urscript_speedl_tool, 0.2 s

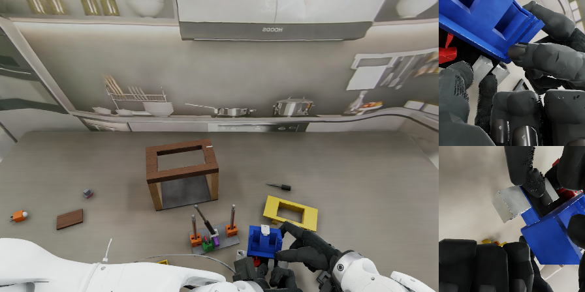R 154 594 261, -94 33 6, -23 -51 -83, 47, tips -29 -119 182, -27 -182 182, -15 -132 119, 0 -126 108, 13 -127 98. L 132 625 222, -6 66 75, 98 16 -7, 11, tips -6 142 186, -3 160 175, -9 142 118, 2 139 106, 16 129 87. Camera 694, 1 69 72, 100 -1 0

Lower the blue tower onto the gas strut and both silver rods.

speedl(in_tool([-0.001, 0.000, 0.004, 0.00, 0.00, 0.00]), a=5) # right
rq_move(148) # right
set_thumb([0.000, 0.000, 0.000]) # right
set_index([0.000, 0.000, 0.000]) # right
set_middle([0.000, 0.000, 0.000]) # right
set_ring([0.000, 0.000, 0.000]) # right
set_little([0.000, 0.000, 0.000]) # right
speedl(in_tool([0.000, -0.003, 0.002, 0.00, 0.00, 0.00]), a=5) # left
rq_move(203) # left
set_thumb([0.000, 0.000, 0.000]) # left
set_index([-0.003, 0.007, 0.005]) # left
set_middle([0.000, 0.000, 0.000]) # left
set_ring([0.000, 0.000, 0.000]) # left
set_little([0.000, 0.000, 0.000]) # left
